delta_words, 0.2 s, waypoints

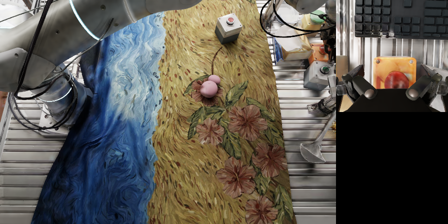R 583 787 547, 34 94 1, 2 0 -100, 94. Camera 842, -2 93 37, 100 2 0

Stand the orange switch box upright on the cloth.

R down 2 tipaway 0 close 4
